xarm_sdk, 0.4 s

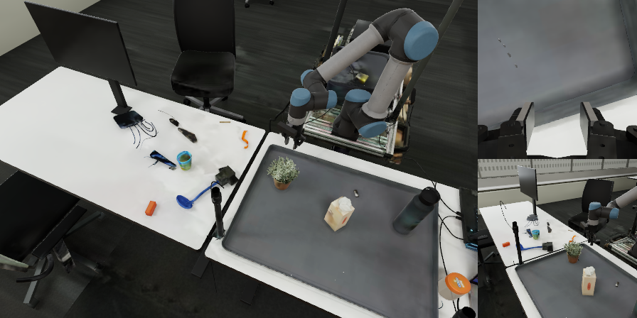R 323 -227 98, 0 0 -100, -31 -95 0, 38. Camera 1311 -62 1138, -59 -26 -77, -41 91 0
arm.set_servo_cartesian([322.8, -227.1, 98.0, -179.8, -0.1, -18.1])
arm.set_gripper_position(380)

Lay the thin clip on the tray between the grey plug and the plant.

arm.set_servo_cartesian([279.9, -395.2, 100.3, -179.8, -0.1, -37.4])
arm.set_gripper_position(381)
